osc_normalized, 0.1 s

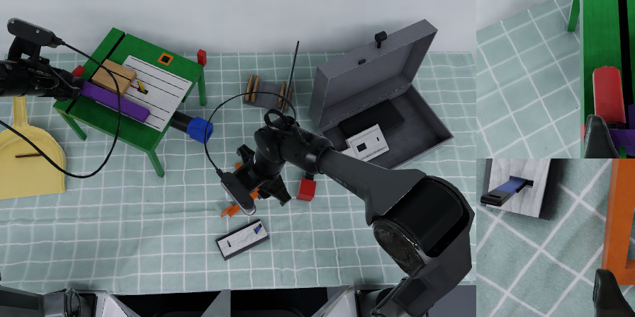R 245 -66 63, -7 8 -99, 79 62 -1, 31. L 424 309 205, 53 -26 -81, -43 -90 1, 42. Camera 0 2 847, 37 -3 -93, -1 -100 3

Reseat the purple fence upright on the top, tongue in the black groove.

[0.002, 0.008, 0.095, 0.017, 0.000, -0.021, 0.28, 0.000, 0.001, 0.028, 0.000, 0.000, 0.000, 1.00]
